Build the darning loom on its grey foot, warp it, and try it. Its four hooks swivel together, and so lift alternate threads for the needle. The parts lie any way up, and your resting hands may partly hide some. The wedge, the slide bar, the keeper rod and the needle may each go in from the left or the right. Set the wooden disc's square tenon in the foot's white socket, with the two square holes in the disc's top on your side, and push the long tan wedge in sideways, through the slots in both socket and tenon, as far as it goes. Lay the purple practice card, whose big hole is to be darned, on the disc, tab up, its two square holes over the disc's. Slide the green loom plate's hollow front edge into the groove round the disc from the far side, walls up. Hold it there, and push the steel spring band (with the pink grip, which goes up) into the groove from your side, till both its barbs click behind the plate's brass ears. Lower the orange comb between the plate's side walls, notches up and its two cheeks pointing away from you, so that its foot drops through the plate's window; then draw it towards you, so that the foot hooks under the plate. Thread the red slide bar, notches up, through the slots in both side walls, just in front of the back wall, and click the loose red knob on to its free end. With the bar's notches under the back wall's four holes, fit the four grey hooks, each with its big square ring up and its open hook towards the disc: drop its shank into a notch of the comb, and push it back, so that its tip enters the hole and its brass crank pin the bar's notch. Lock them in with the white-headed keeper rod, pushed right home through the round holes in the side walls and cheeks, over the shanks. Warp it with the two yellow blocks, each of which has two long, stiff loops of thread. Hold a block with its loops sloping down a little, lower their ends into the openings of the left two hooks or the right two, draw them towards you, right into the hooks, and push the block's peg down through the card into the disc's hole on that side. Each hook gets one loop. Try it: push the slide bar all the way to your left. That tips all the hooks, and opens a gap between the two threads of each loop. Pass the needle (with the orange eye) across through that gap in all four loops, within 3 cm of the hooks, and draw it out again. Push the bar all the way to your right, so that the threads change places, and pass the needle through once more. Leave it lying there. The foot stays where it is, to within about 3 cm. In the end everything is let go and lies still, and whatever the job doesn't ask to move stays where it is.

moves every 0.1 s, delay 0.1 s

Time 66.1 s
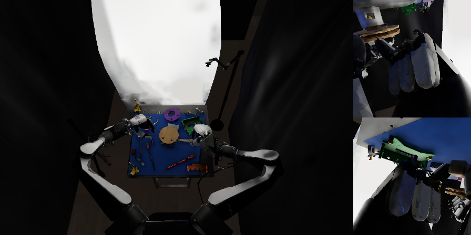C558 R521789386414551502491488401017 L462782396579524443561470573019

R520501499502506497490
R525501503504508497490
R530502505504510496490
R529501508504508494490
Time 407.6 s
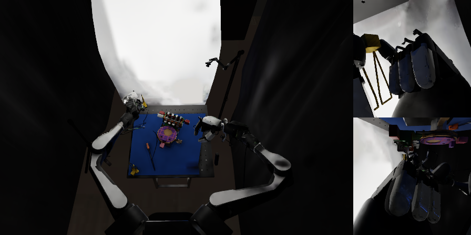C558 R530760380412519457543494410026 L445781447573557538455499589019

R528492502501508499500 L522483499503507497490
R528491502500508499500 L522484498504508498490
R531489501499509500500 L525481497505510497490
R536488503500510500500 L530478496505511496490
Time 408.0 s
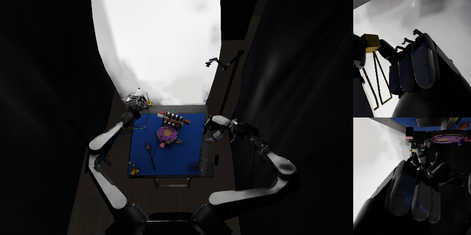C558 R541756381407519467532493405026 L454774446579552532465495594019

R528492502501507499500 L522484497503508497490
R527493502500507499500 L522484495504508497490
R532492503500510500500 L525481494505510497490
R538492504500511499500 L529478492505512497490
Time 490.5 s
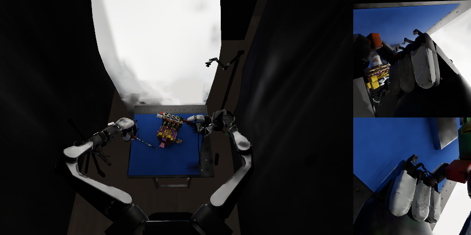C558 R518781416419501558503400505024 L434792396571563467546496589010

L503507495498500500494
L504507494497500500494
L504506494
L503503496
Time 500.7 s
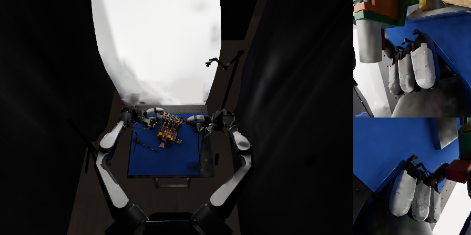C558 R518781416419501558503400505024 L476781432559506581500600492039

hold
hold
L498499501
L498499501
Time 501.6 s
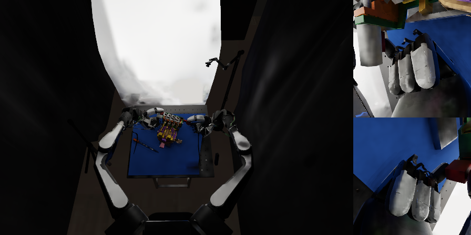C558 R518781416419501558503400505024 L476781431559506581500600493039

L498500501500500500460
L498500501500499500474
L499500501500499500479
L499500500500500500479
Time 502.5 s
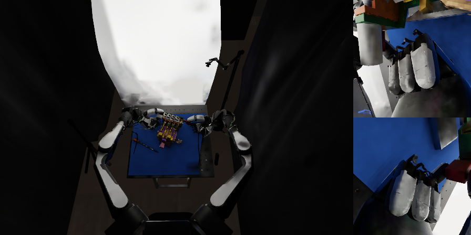C558 R518781416419501558503400505024 L476781432559506581500600493025

L495501502
L496500502
L496500501
L497500501
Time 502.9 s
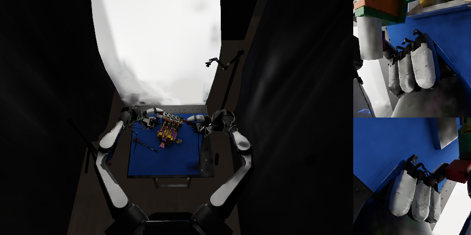C558 R518781416419501558503400505024 L475781432559506581500600493025

hold
hold
hold
hold
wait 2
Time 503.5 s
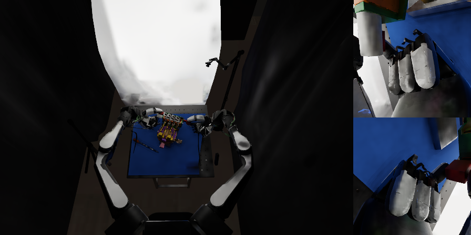C558 R518781416419501558503400505024 L474781432559506581499600493025

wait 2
R499500500
R498500501
R498500501
R497500500
R496500501
R496500502
R496500501
R496500501
R496500501
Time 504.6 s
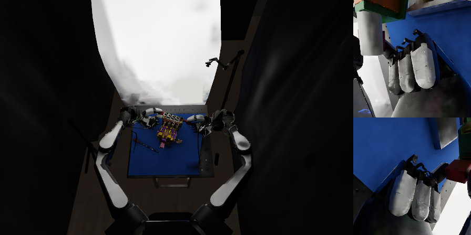C558 R517781416419501558502400505024 L474781432559506581499600493025

R496500501
R496500501
R497500501
R497500501
R497500501
R498500501
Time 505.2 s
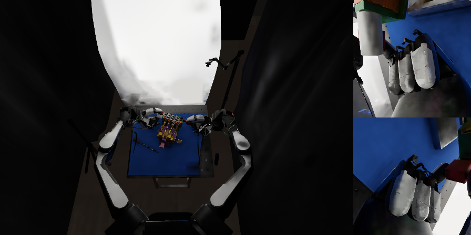C558 R517781417419501558502400505024 L474781432558506581499600493025

hold
R500500501 L502500499
R502500500 L504500498
R502500500 L504500498
R503500500 L504500498
R503500500 L505500497
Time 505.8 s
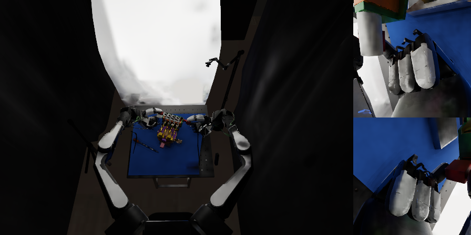C558 R517781417419501558502400505024 L474781432558506581499600493025

R503500500 L507500497
R503500500 L507499498
R503499500 L507498498
R503499500 L506498498
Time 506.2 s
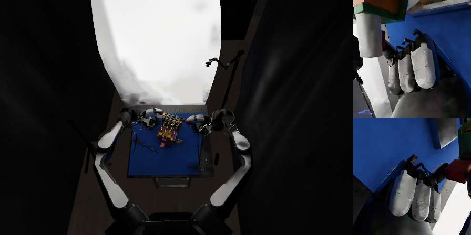C558 R517781417419501558502400505024 L474781432557506582499600493025

R503499500 L506498498
R503499500 L505499499
R502499500 L504499499
R502499500 L504499499
L503499499
L503499499
L502499500
hold
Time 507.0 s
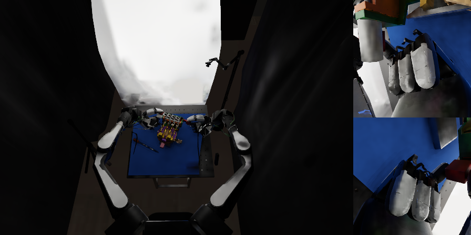C558 R517781416419501558502400505024 L475781432558506582499600493025

hold
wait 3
L500498500
R500499500 L501497500
L501497500
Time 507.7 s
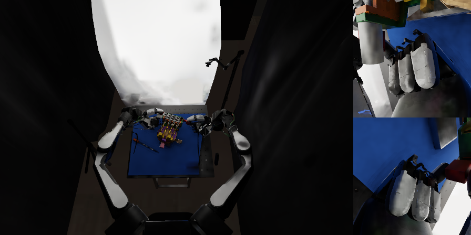C558 R517781416419501558502400505024 L476781432558506581499600493025

L501498500
R497499501 L502498500
R494499502 L503498499
R494500502 L503498499
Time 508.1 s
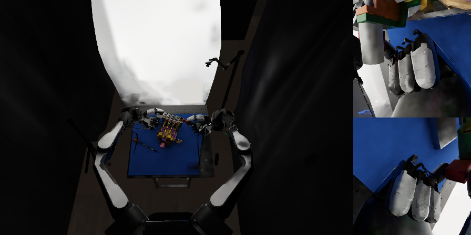C558 R517781416419501558502400505024 L476781432557507582499600493025

R496501501 L503500499
R495503500 L504502499
R495504500 L503503500
R495504500 L503504500
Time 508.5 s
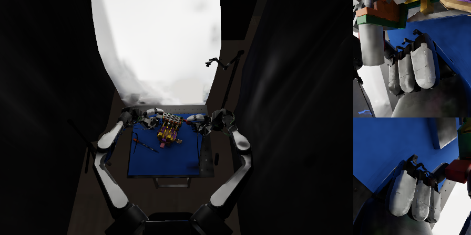C558 R517781417419501558502400505024 L476781431558506582499600493025

R495504500 L503505500
R495503500 L503505499
R495503500 L502505499
R495503500 L502505499
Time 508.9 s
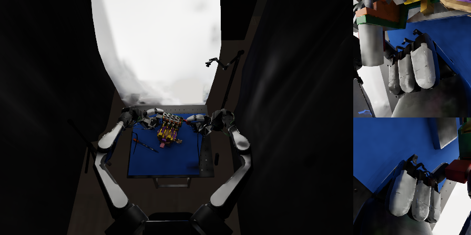C558 R517781417419501558502400505024 L476781432558506582500600493025

R495503500 L502504499
R495503500 L502504499
R495502500 L502504499
R496502501 L502504499
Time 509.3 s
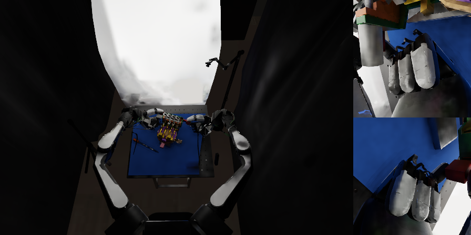C558 R517781417419501558502400505024 L476781432558505582500600493025

R496502501 L502503499
R495502500 L502502499
R495502500 L502502499
R496502501 L502502499
R496502502 L502501499
R497502501 L502501499
R495502500 L502501499
R496502501 L502501499
R497502502
R496502501
R495502500
R496502501
R497502502
R497502502
R496502501
R495502500
R497500500 L500500499
R500499501 L498499499
R501497501 L499497499
R501496501 L499496499
R501496501 L499495499
R501496501 L498494499
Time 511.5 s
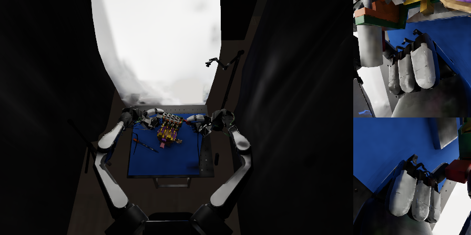C558 R517781416419501558502400505024 L476781432557506582499600494025

R501496501 L498495499
R501497501 L498495500
R502497501 L498495500
R501497501 L498495500
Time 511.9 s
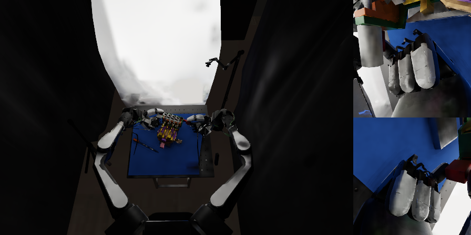C558 R517781416419502558501400505024 L476781432557506582498600494025

R501497501 L498495500
R501498501 L498495500
R501498501 L498496500
R501498501 L498496500
L498497501
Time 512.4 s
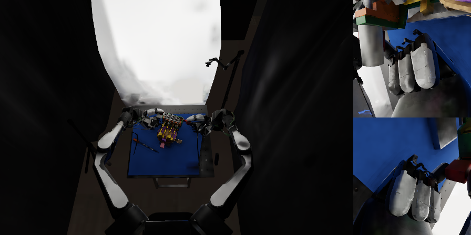C558 R517780416419502558502400505024 L476781431558506581499600494025

L499498501
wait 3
R498500500
R497500501 L498499501
R496500501 L497499501
R495500501 L497499502
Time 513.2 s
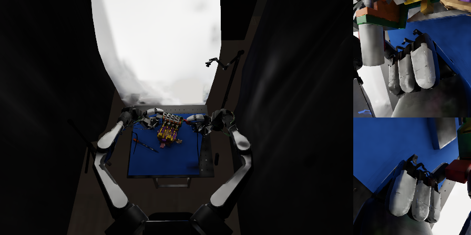C558 R517780417419502558502400505024 L476780431558506581499600493025

R495502500 L498501502
R495503500 L498503501
R495504499 L498504501
R496505499 L498505501
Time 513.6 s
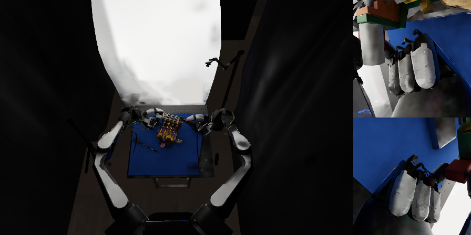C558 R517780417419501558502400505024 L475780431558506581500600493025

R495506499 L498506501
R494506499 L498507501
R494505499 L498507500
R494505500 L498506500
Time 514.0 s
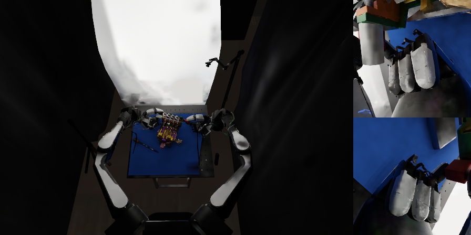C558 R517781417419501558502400505024 L475781431558505581501600493025

R494504500 L498506500
R494504500 L498506500
R494504500 L498506500
R495504500 L498505500
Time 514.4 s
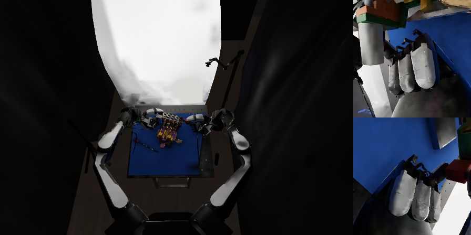C558 R517781417419501558502400506024 L475781431558505581501600493025

R495504500 L499504500
R495503501 L499503500
R496503502 L499502500
R496503502 L499502500
R496504501 L499502500
R495503501 L499501500
R495503501
R495503501
R496503501
R496503501
R496503502
R496503502
R499501500 L500499500
R502498499 L501497500
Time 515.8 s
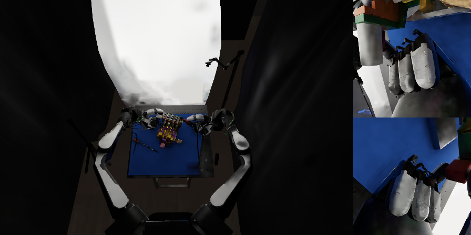C558 R517781417419501558502400505024 L476781432558505581500600493025

R503497500 L501496500
R502498500 L501496500
R498498500500500500490 L504496498
R495497500500499501490 L508496497499502498490
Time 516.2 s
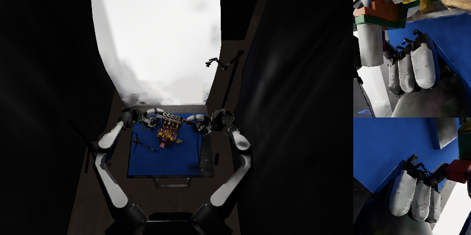C558 R517781417419502559502400506024 L476781432558506582499600493025

R495497501 L508496497500502498490
R493497500 L509496497499502498490
R492497500 L512496494499503497490
R491496500500499502490 L514496494499503497490
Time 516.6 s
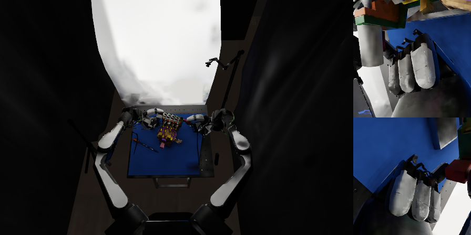C558 R517781417419502558502400506024 L476781432558506581498600493025

R491498500 L513498495499503497490
R491499500 L513499495499503497490
R491501500 L513500495499502497490
R491502500 L513501495499502498490
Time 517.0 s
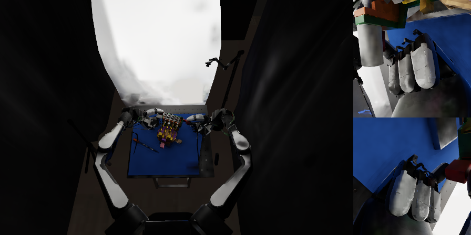C558 R517781417418502558502400506024 L476781432558506581499600493025

R491501500 L513501494499503498490
R491501500 L513501494499503498490
R491501499 L513501494499503498490
R491501499 L513501494499503498490
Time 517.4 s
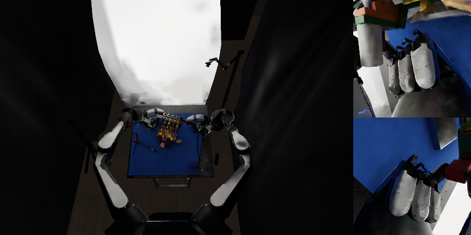C558 R517781417418501558502400506024 L476781432558506582500600493025

R491501500 L513500494499503498490
R491501500 L513500494499503498490
R491501500 L512501494499503499490
R491501499 L512501494499503499490
R491501500 L512500495499503498490
R491501500 L512500495500503498490
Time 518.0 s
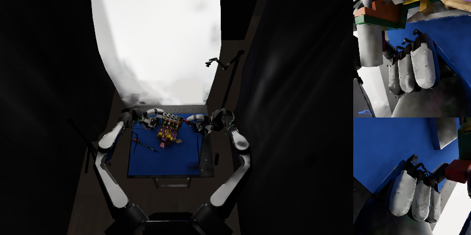C558 R517781417418501558502400506024 L476781432558506581500600493025

R491501500 L512500495
R491501500 L512501494
R491501500 L512501494
R493500500 L509500496499502499490
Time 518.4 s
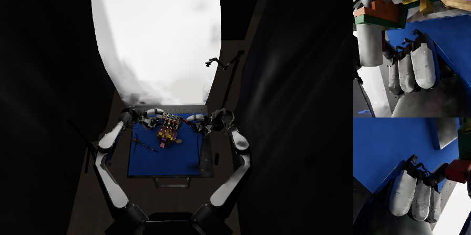C558 R517781417418501558502400506024 L476781432558505581501600493025

R495500499 L506500497499501500490
R496499499 L504499499
R496499499 L504499498
R496500500 L501499500
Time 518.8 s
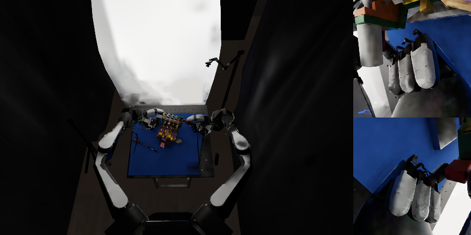C558 R517781417418501558503400506024 L476781432558506581500600493025

R496500499 L498499500500500499490
R497500499 L498499501
R497500499494500502490 L498499500495500502490
R497500500488500504490 L498499500489500503490
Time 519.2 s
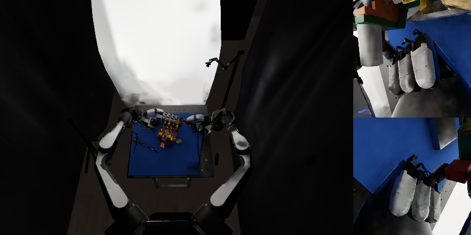C558 R517781417418501558503400507024 L476781432558508581499600491025

R495500498490499504490 L499499501492500502490
R494500499495500502490 L499499501497500501490
R496500499504500499490 L498498501505499498490
R496500499510500497490 L498498501511499496490
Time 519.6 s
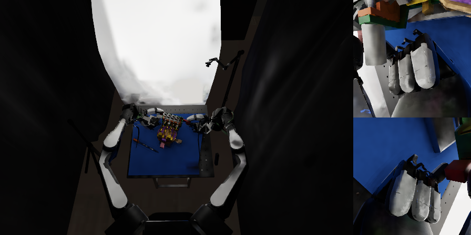C558 R517781417418503558505401513024 L476781432559512580497599487025

R497499499514500496490 L498498501510499496490
R497500499515500496490 L497499500507499497490
R497500499510499498490 L497499501504499498490
R497500499504499499490 L497499501
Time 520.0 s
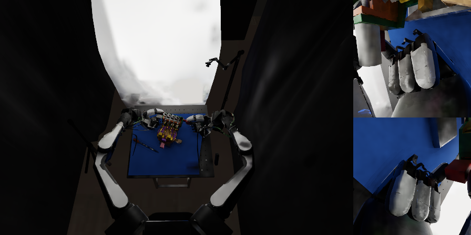C558 R517781417419498558500400497024 L476781432559501581502600497025

R496500499496499501490 L497499501498500501490
R496500499490499503490 L497499501495500502490
R495500499492499503490 L498499501497499501490
R495500499496499502490 L498498501
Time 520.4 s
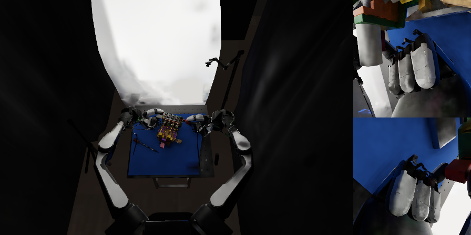C558 R517781417419501558503400505024 L476781432559505581500600493025

R496500499 L497499501
R496500499 L497499501
R496500499 L497499501
R496500499 L497499501
